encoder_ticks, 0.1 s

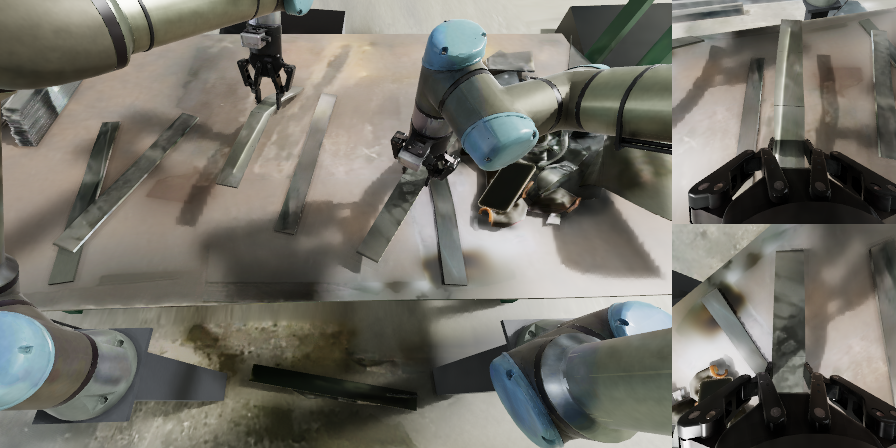R joints 109 -92 126 -129 -98 55, 375 -202 121, 12 -9 -99, 57 82 0, 50. L joints 56 -48 60 -83 -98 -19, 614 146 124, -35 8 -93, 22 98 0, 49. Camera -58 -3 655, 50 -2 -87, -2 -100 1
3293,1007,3477,578,937,2672,50,2686,1500,2733,1102,935,1828,49

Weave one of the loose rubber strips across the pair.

3293,1006,3476,578,937,2672,11,2686,1500,2732,1102,935,1828,9
